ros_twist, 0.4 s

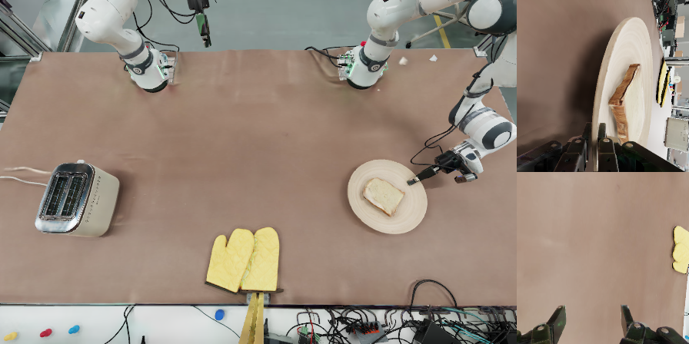R 59 -185 266, 60 10 -79, 78 13 61, 59. L 552 628 39, 40 -78 -49, 23 -43 87, 7. Camera 826 28 938, -33 -2 -94, 0 100 -2

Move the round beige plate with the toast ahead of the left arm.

right_twist: {linear: {x: 0.000, y: 0.000, z: 0.000}, angular: {x: 0.00, y: 0.00, z: 0.00}}
right_gripper: {position: 0.060}
left_twist: {linear: {x: -0.001, y: 0.000, z: 0.001}, angular: {x: 0.00, y: 0.01, z: -0.01}}
left_gripper: {position: 0.000}
